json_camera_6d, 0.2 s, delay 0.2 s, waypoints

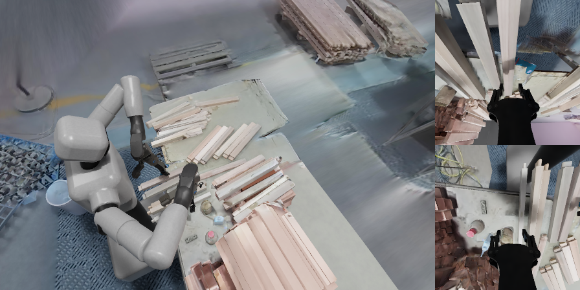R -140 293 1134, -12 62 78, -45 -73 51, 61. L -294 145 1318, 27 43 86, -43 -74 51, 44. Camera 1238, -1 -57 -82
{"right": {"position": [-0.140, 0.293, 1.134], "rotation": [-0.884, 0.292, -0.366, -0.453, -0.730, 0.512], "gripper": 0.061}, "left": {"position": [-0.294, 0.145, 1.318], "rotation": [-0.860, 0.511, 0.013, -0.434, -0.743, 0.509], "gripper": 0.044}}

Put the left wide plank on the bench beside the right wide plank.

{"right": {"position": [-0.141, 0.293, 1.134], "rotation": [-0.883, 0.293, -0.367, -0.454, -0.730, 0.510], "gripper": 0.062}, "left": {"position": [-0.283, 0.101, 1.300], "rotation": [-0.865, 0.500, -0.041, -0.447, -0.732, 0.514], "gripper": 0.043}}
